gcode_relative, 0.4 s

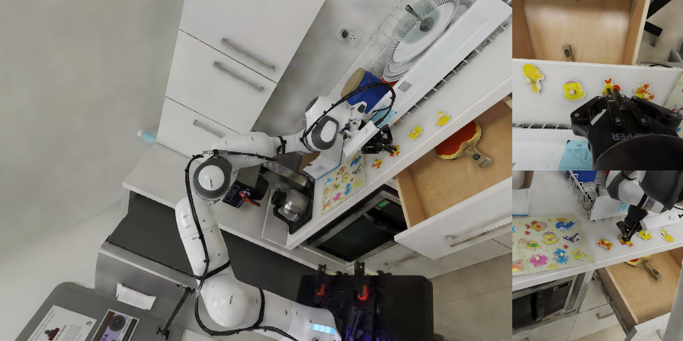R 628 -202 17, 1 0 -100, -32 95 0, 11. Camera -26 -774 567, 49 86 -16, 31 -34 -89

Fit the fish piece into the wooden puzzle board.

G91 G1 X-3.3 Y39.1 Z21.2 A0.7 B-1.3 C-15.8 S0.0
